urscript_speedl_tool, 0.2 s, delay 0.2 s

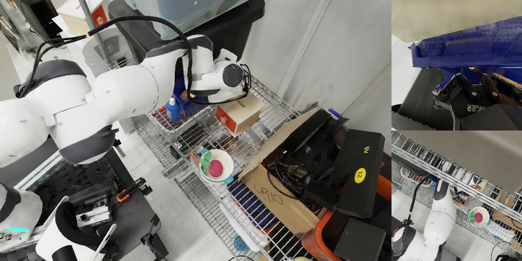R 52 741 728, -16 69 70, -93 12 -34, 41. Camera 855, 0 86 51, 100 0 0

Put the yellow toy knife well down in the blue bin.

speedl(in_tool([-0.036, 0.032, -0.111, 0.03, 0.04, 0.01]), a=5)
rq_move(135)
